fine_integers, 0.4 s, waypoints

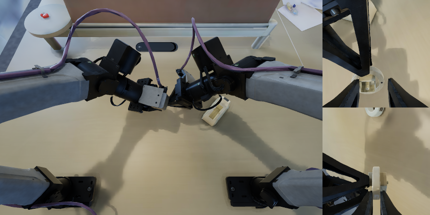R 259 -29 123, -1 69 -72, -2 -72 -69, 8. L 255 5 119, -4 -71 -71, -93 28 -23, 31. Camera 56 1 559, 39 0 -92, 0 -100 0
25850,-2870,12329,-23804,154,154,754,25526,505,11938,14233,-21009,8403,3079

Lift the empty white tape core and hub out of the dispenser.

25914,-2831,12434,-23769,132,163,104,26353,298,11826,14482,-21197,8650,2976
